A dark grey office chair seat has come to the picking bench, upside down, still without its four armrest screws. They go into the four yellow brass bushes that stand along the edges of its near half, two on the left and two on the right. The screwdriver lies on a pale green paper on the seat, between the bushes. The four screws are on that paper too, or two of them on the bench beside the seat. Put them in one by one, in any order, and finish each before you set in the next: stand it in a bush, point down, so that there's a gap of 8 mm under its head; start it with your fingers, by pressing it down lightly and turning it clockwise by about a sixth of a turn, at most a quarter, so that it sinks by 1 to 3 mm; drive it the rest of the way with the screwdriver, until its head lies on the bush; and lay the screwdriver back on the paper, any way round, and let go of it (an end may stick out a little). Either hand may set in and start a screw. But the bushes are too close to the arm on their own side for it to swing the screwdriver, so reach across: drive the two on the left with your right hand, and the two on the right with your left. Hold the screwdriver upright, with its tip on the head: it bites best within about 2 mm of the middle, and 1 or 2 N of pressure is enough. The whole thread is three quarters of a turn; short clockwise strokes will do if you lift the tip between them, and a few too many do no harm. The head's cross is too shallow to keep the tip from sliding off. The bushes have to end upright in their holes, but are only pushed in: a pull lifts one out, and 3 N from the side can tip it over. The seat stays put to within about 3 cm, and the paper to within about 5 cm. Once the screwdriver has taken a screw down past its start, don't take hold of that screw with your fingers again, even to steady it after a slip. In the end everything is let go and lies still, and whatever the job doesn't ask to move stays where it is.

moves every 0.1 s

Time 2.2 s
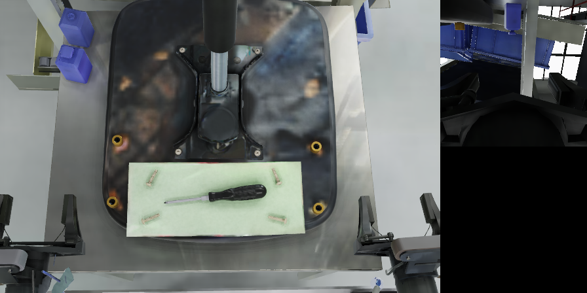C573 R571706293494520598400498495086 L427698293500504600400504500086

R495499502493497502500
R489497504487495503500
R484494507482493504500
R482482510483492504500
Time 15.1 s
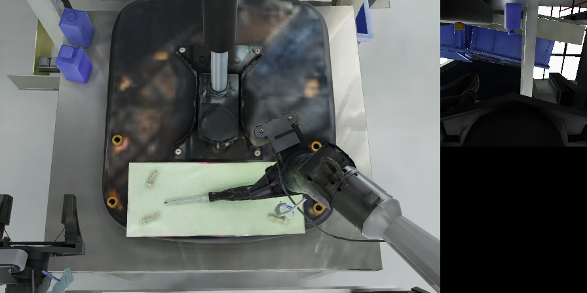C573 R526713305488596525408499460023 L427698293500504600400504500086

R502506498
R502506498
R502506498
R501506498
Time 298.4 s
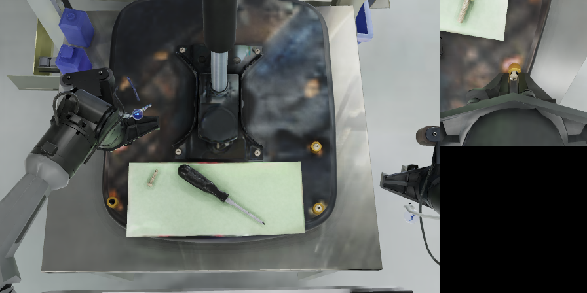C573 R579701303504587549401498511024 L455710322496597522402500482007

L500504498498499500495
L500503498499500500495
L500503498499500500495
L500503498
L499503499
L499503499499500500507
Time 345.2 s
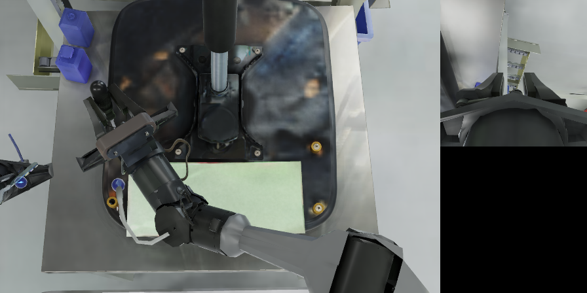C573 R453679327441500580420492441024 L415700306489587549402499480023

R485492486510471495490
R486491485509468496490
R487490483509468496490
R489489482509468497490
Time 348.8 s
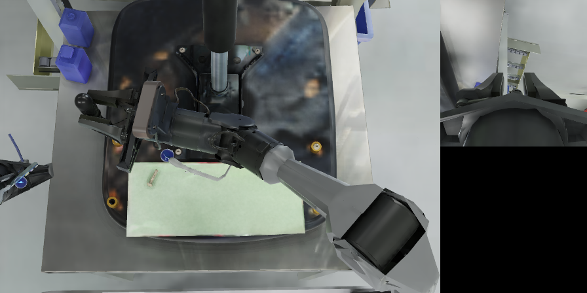C573 R449679322403498524476498403024 L415700306489587549402499480023

R504531505498524491490
R503512501501515496490
R502493497503506500490
R501493494504493500490
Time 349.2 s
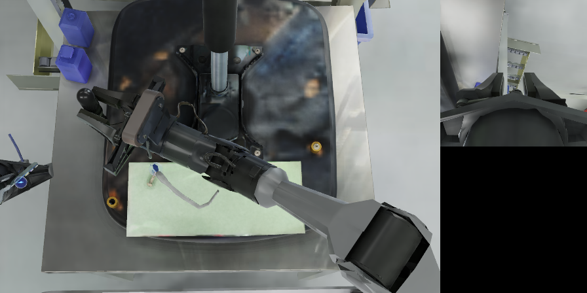C573 R449679324409499541459496409024 L415700306489587549402499480023

R500493491504483499490
R500491489504476499490
R499491488504473499490
R498490486503472500490
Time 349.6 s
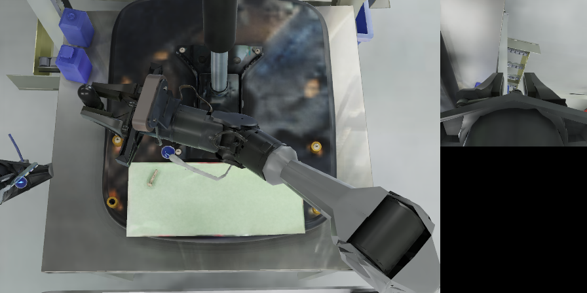C573 R450677324403499523477496403024 L415700306489587549402499480023

R497489483502471500490
R498490483502471500490
R500492485501472499490
R501497488500481499490
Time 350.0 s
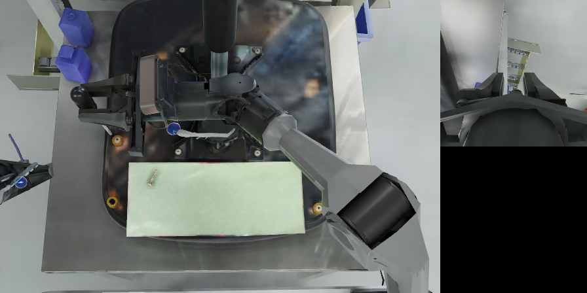C573 R449673321400498494506496400024 L415700306489587549402499480023

R502500492500490499490
R501501496500496500490
hold
hold
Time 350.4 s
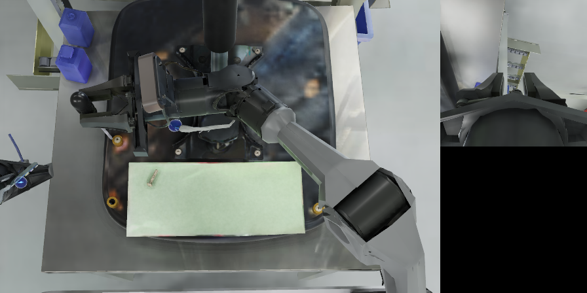C573 R449674320401498488512496401024 L415700306489587549402499480023

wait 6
R500493500500503499490
R500488501501505498490
R501492500502511495490
R502497496504516493490
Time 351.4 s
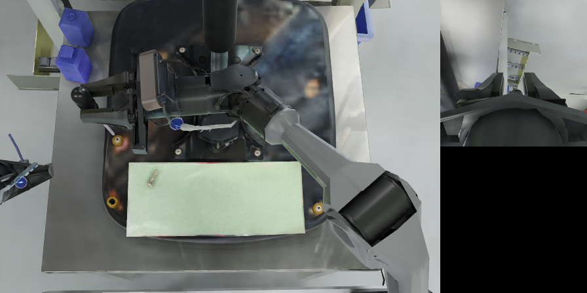C573 R450672321400501494506496400024 L415700306489587549402499480023

R503504494505519491490
R503508492505519491490
R506510493506519490490
R508511493506519489490
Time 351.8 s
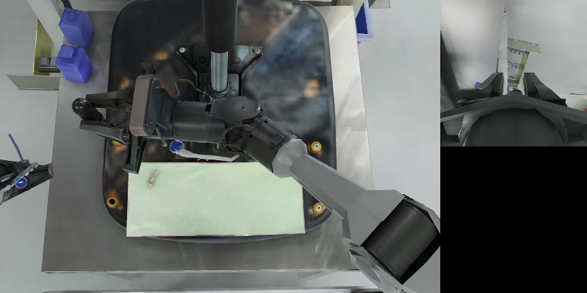C573 R451675318402511514486502401024 L415700306489587549402499480023

R511512492507519488490
R512513491507518487490
R515523491506516483490
R518532493505515480490
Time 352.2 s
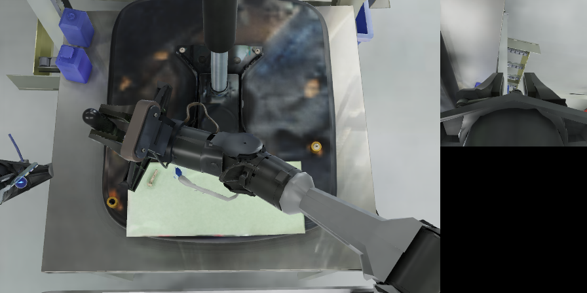C573 R455679316409523534467510406024 L415700306489587549402499480023

R521531492504513479490
R523525490504512479490
R524518488504510479490
R525515488503508478490
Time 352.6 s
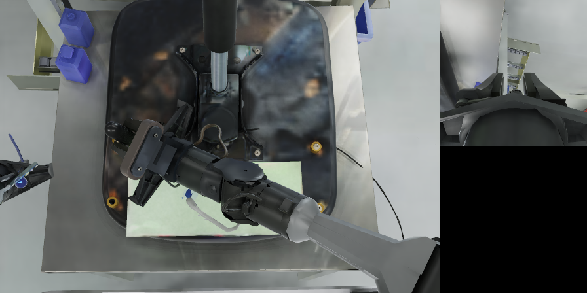C573 R463687313422541548455517412024 L415700306489587549402499480023

R526508488502505479490
R526502487501503479490
R526504488499501479490
R526507490498501479490
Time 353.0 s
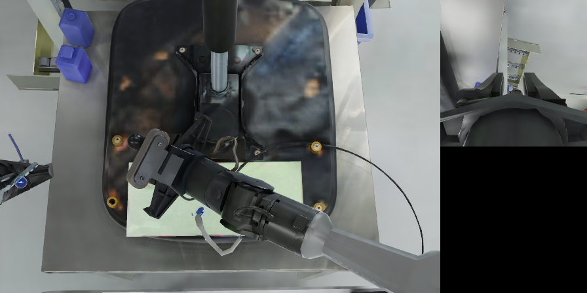C573 R472689309435557550452520415024 L415700306489587549402499480023

R527515492497500478490
R529520493495500478490
R529521494494499478490
R530522495492499479490
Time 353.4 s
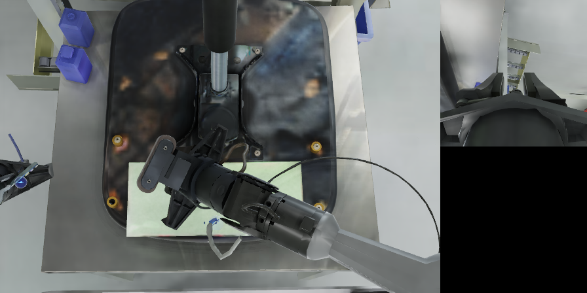C573 R482695304451577541454518413024 L415700306489587549402499480023

R532523496491499479490
R533525496490499478490
R534527495488498478490
R532529495488498478490
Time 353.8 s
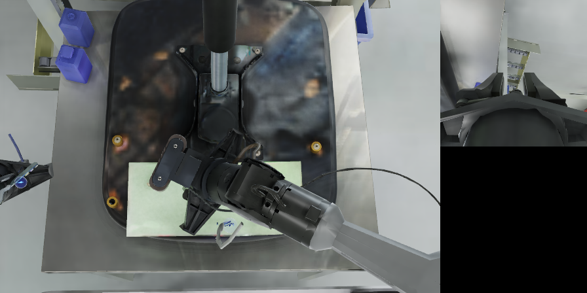C573 R490699300465589528456510411024 L415700306489587549402499480023

R526527498492498482490
R524525499493498483490
R523523499493499483490
R524523499493499483490
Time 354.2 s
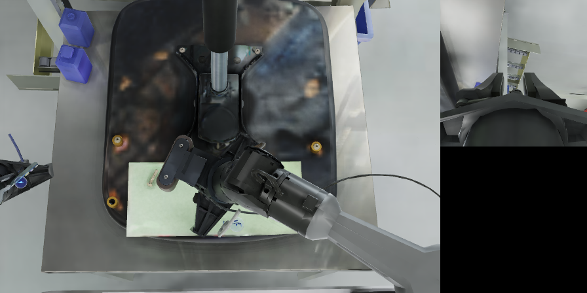C573 R495702297474595517456504410024 L415700306489587549402499480023

R522522499494498484490
R519522502496498486490
R517522503498498488490
R516522504499498489490
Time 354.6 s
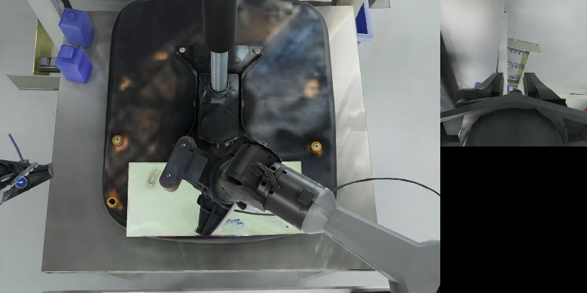C573 R497704296478597512456501410024 L415700306489587549402499480023

R516523503499497489490
R516526502499497488490
R516525503499497488490
R515522504500497489490
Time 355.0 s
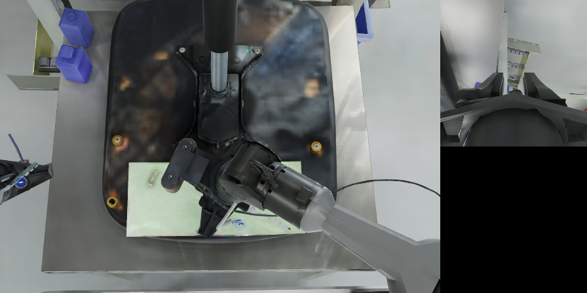C573 R498706295480597510456500410024 L415700306489587549402499480023

R514519504501497490490
R514518504501497490490
R513517504501497490490
R513517504501497490490
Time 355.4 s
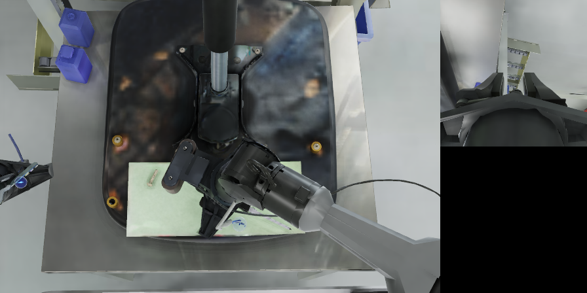C573 R499708295481598510457501410024 L415700306489587549402499480023

R512514504501498491490
R510510503501498493490
R507505501500499496490
R504502499
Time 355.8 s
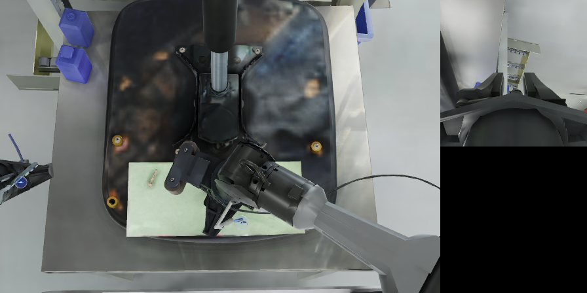C573 R501711296487599510458504409024 L415700306489587549402499480023

R502500499
hold
hold
hold
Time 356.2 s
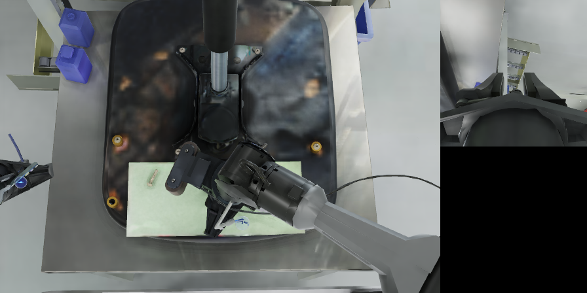C573 R501711296488599510459504409024 L415700306489587549402499480023

hold
R499503501
R499506501
R499507501
R499507501
R498507501
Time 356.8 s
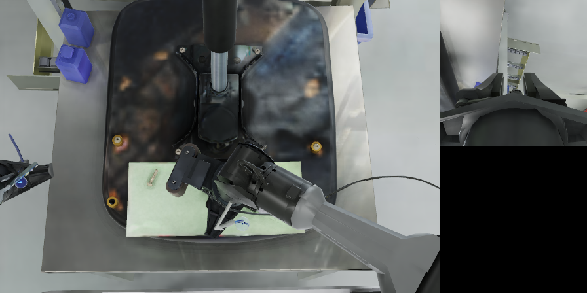C573 R502713296489599509459504409024 L415700306489587549402499480023

R498505502501500501515
R497503502501500501515
R497502502501500501512
R498502501
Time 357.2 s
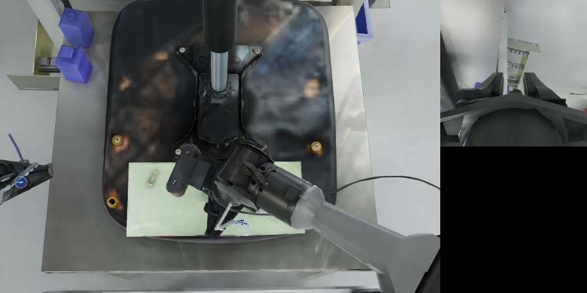C573 R502713296488599509459504409037 L415700306489587549402499480023

R498502501
R498502501
R498502500
hold
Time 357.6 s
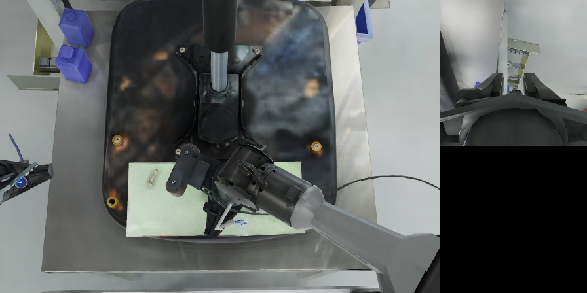C573 R501713296488599510459504409037 L415700306489587549402499480023

hold
hold
hold
R500489500501500501500 L509496500500503500500
R500478500 L517493501500506500500
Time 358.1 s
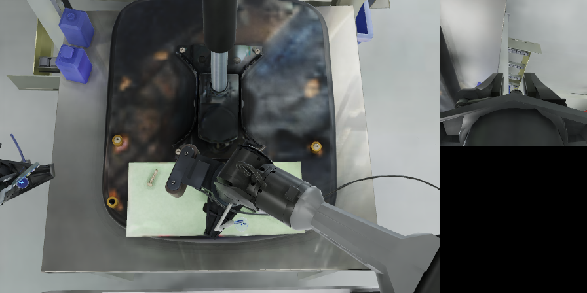C573 R501713296488599510459504409037 L417700306490587549402499482023

R505471501502504504500 L530495500501510500500
R510466503503508507500 L538496500501512500500
R513469503503509508500 L535498499501511499500
R520476504501511507487 L536500498501510499500
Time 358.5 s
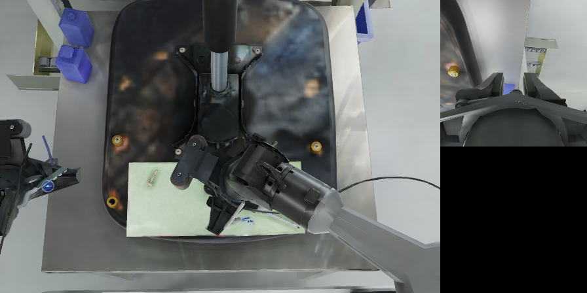C573 R503705298482597515453505412034 L428700307497587550400499496023

R525483504500513505487 L538502497501510499500
R529486504499515504493 L541503497502511499500
R531488504499516504500 L542504497502511498500
R532490504500516504500 L543505498503512498500
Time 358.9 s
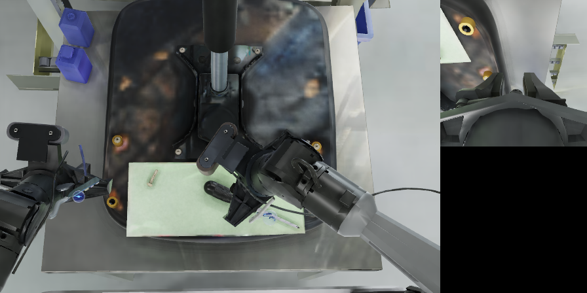C573 R512701299482597518440504420025 L442701306506586551400501510023

R533493504500515504500 L543505499503512498500
R534494504500515505500 L543506498503512499500
R534495505501516505500 L543506497503512499500
R532495506502515505500 L540506497504511499500
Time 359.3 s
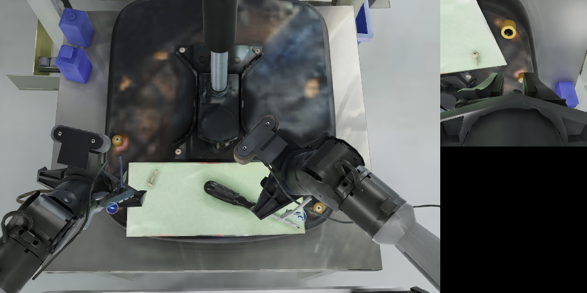C573 R524700300482596521428502431025 L456703304515585551403502524023

R534496507502517505500 L538507497504511499500
R537497507503518505500 L537507497505511500500
R530497506503515504500 L528506498504509500500
R531498506503515504500 L518509499504506500500
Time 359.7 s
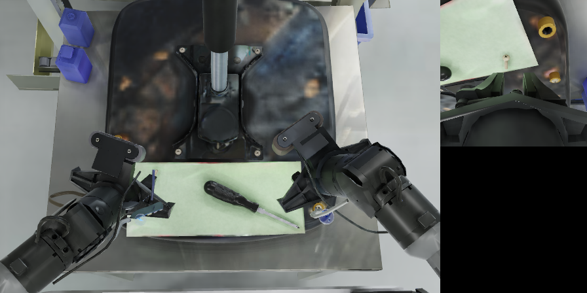C573 R536699302483595527417501444025 L467705303521583552406501535023

R535499507504516504500 L511513500503504500500
R530500507503514504500 L507512500502503501500
R531500506504515504500 L504506501
R534500506504516504500 L501501502
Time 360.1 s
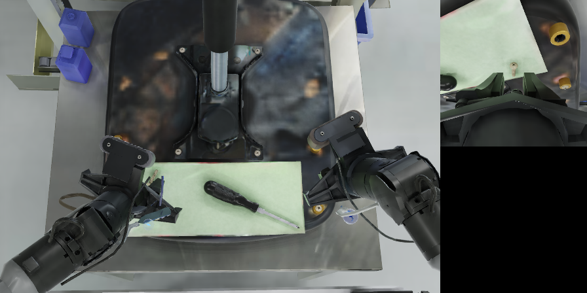C573 R547699302486594533409501459025 L470709303522583552407501538023

R527500506504514503500 L500499502
R529500505504515503500 L499499502
R533501506505516503500 L499499502
R527501506504514503500 L499499502
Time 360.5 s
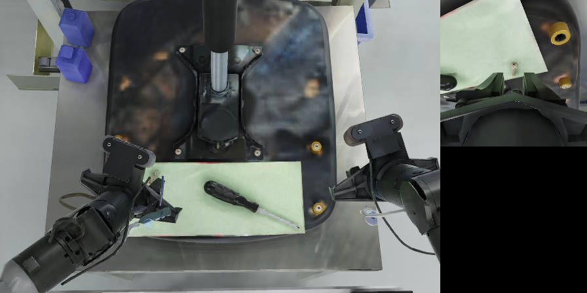C573 R558700303491592538403501476025 L470709303522582552408500538023

R529501505505514503500 L499499502
R531501505506515502500
R526501505505512502500
R523500506505511501500
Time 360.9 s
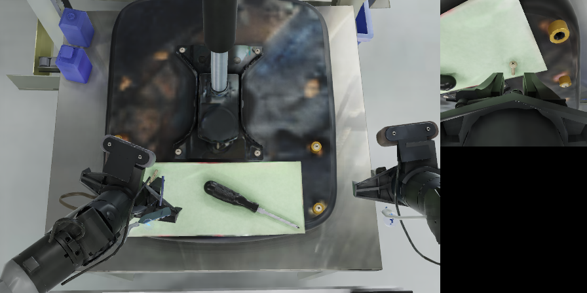C573 R568700302496590543400500491025 L470709303522582553408500539023

R521500506505510501500
R520500506505510501500
R518500506504509501500
R512499507503506501500
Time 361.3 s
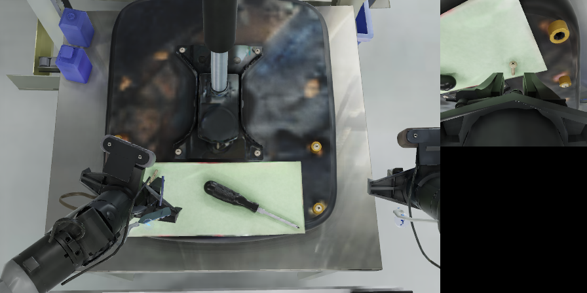C573 R574701302501589546400500501025 L470709303522582553408500539023

R509499507503504501500
R508499507503504501500
R508499506503504501500
R509499506503504501500
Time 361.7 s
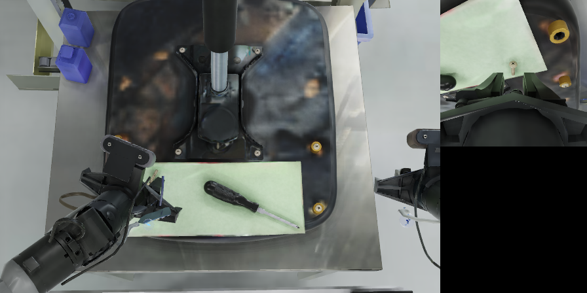C573 R577701301503588547400500507025 L470709303522582553408500539023

R509499507503504501500
R508499507503504500500
R505499508503502500500
R503499508503502501500
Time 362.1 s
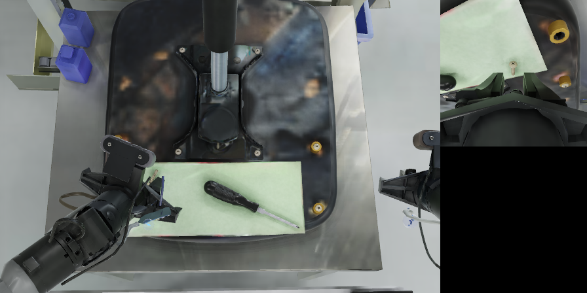C573 R579701301504588548400500510025 L470709303522582553408500539023

R503499508
R502499508
R501498508
R500498508
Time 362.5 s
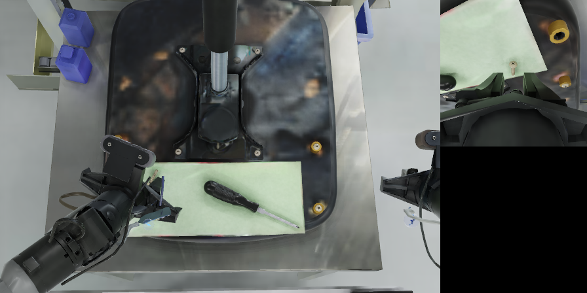C573 R579701301505587549401499511025 L470709303522582553408500539023

R500499507
R500500505
R500500503
R500500502
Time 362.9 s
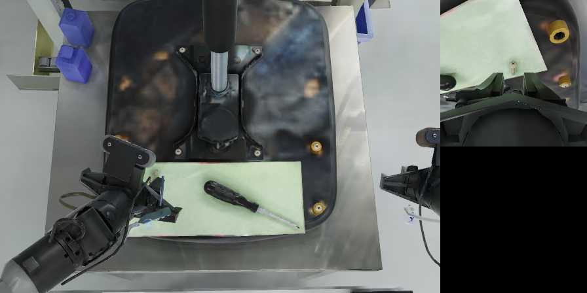C573 R579701303504587550401499511025 L470709303522582553408500539023

hold
hold
hold
hold
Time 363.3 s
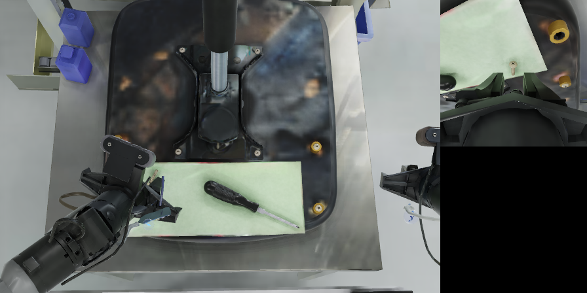C573 R579701303504587550401499511025 L470709303522582553408500539023

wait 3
L500504500
L500507500
L500509500
L501508500
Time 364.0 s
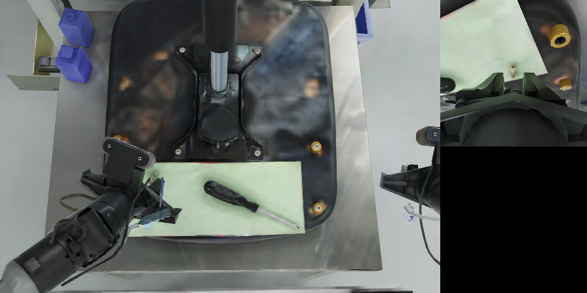C573 R579701303504587550401499511025 L470710303522582553408500539023

L501509501
L501510501
L500510500
L500509500
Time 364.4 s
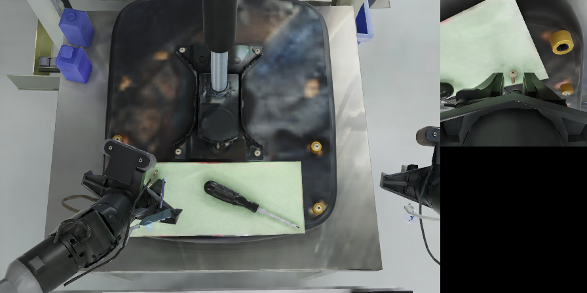C573 R579701303504587550401499511025 L470712303522582553408500538023

L500506500500500500495
L500504500500500500495
L500503500500500501494
L500502500500500501494
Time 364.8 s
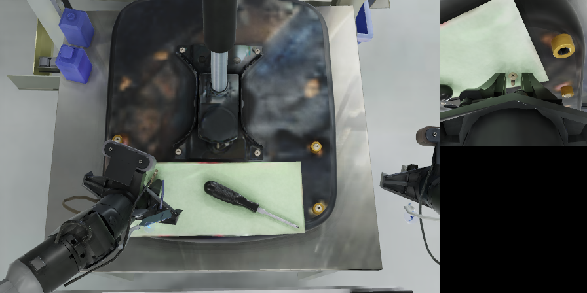C573 R579701303504587550401499511025 L470713303523581554408500538016

L500502500499500501494
L500502500499501501495
L500501499499501501495
L500501499499500500495
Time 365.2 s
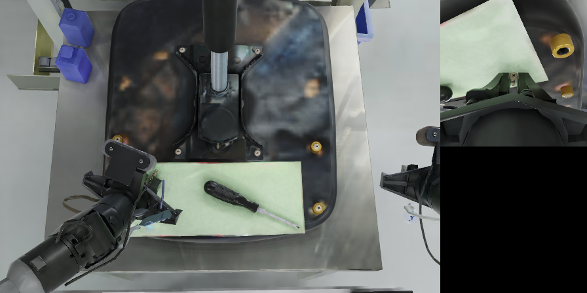C573 R579701303504587550401499511025 L470713303522581554408500539008

L500501500499500500495
L500501500500500500495
L500500500500500500495
L500500500500500500495
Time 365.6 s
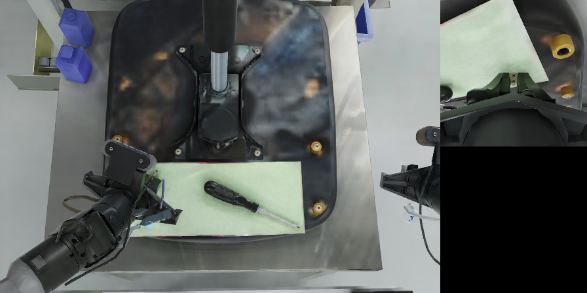C573 R579701303504587550401499511025 L470714303522582553408500539007

L500500500500500500507
hold
hold
hold
L500489500
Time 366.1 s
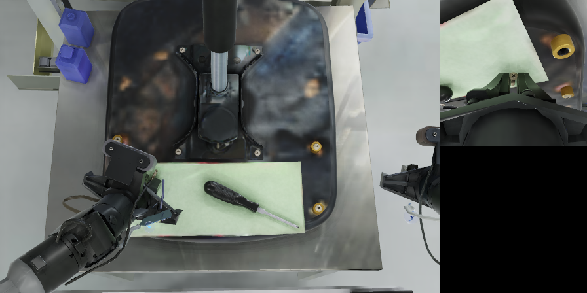C573 R579701303504587550401499511025 L470713303522582553408500539007

L500478500500499499500
L498477500497494495500
L496480499495488491500
L495484498493485487500
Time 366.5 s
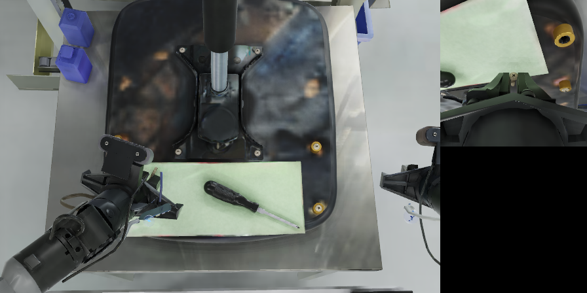C573 R579701303504587550401499511025 L470709303523583551406506532007

L494486497492483486500
L494487497492482485500
L494487497492482485500
L494488497492482485500
